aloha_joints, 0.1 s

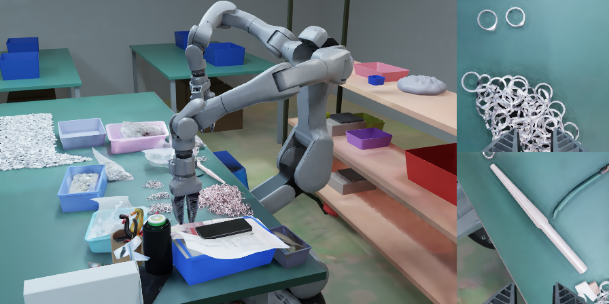R joints 47 -52 -130 -121 86 -77 29, 355 -234 188, -14 0 -99, 87 -47 -12, 30. L joints -11 35 121 -68 -32 32 -61, 593 267 38, 0 0 -100, -99 -13 0, 26. Camera 962 1686 821, -32 -88 -34, -94 34 0
[-0.185, 0.613, 2.107, -1.184, -0.556, 0.563, -1.067, 0.22, 0.820, -0.913, -2.270, -2.109, 1.503, -1.339, 0.499, 0.25]

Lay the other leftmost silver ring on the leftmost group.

[-0.230, 0.623, 2.109, -1.252, -0.559, 0.600, -1.078, 0.22, 0.820, -0.913, -2.270, -2.109, 1.503, -1.339, 0.499, 0.25]
